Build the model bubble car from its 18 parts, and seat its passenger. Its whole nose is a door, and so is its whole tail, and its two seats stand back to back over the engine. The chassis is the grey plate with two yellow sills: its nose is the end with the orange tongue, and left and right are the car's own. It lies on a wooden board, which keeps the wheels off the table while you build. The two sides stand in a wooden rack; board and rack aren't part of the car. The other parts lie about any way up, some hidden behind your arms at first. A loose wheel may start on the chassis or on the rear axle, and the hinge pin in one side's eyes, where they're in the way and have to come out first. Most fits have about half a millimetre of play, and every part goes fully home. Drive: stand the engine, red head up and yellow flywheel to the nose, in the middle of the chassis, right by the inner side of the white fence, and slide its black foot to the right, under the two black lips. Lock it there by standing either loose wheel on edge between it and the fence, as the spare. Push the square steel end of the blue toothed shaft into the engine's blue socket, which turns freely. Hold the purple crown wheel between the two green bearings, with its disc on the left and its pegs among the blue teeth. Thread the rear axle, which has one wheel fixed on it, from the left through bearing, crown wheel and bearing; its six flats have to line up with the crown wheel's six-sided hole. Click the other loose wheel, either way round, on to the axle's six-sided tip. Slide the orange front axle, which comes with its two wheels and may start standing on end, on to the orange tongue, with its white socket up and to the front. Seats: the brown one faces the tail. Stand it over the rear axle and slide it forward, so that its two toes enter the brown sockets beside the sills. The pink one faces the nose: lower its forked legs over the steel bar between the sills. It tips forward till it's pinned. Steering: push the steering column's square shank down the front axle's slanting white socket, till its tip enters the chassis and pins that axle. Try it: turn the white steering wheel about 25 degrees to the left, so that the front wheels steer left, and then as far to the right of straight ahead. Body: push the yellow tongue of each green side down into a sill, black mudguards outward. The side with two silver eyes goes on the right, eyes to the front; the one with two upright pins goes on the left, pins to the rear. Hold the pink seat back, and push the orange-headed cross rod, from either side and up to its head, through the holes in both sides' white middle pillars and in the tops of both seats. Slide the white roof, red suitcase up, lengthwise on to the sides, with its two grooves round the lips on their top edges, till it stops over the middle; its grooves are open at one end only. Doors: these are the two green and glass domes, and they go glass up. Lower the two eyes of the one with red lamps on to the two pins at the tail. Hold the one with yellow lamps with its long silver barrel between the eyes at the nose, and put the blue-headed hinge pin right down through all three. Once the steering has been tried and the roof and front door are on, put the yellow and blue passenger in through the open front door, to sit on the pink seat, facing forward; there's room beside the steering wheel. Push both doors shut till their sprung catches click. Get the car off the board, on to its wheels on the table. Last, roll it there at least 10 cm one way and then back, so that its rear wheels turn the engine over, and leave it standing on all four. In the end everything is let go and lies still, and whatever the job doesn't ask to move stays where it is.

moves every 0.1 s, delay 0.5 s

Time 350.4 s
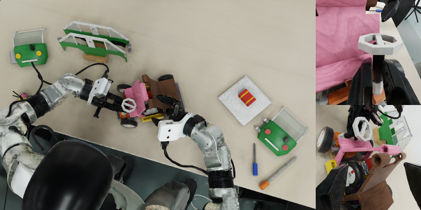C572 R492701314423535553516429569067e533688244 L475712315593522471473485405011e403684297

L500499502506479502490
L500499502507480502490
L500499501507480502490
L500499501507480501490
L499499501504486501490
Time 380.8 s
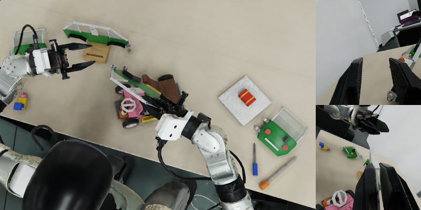C572 R485661307415504553543446572007e539675241 L460656330599486509515543411033e389666288

L511506488504507511500
L509510490502507511500
L507509491502507510500
L506508493503506509500
L505508495502505508500
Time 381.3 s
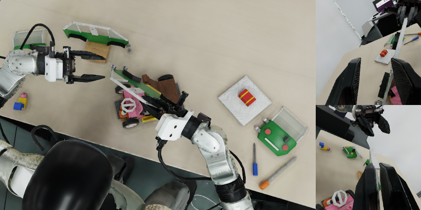C572 R485661307415504553543446572007e539675241 L466656321600506493490553416036e391663290

L504506497501503506500
L504506497502504507500
L504508496504506510500
L504508496505508511500
L502507500502504508500
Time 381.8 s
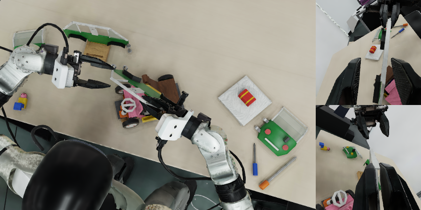C572 R485661307415504553543446572007e539675241 L470658316596521483474556422036e394662294

L501506502499501504500
L501504502
L501501501
L501501501
hold
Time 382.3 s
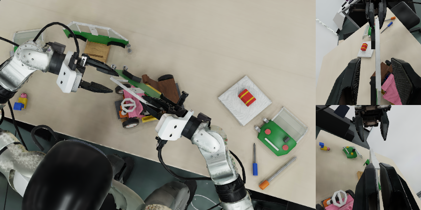C572 R485661307415504553543446572007e539675241 L472659314591534476460558429036e397662297

hold
hold
hold
hold
L508505499500500499489
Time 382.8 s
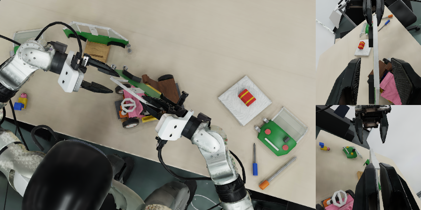C572 R485661307415504553543446572007e539675241 L472660314590536475458556429036e397662298

L514509498500500499489
L512508497500500499493
L511507497501500500495
L511506497
L508505497
L507504497
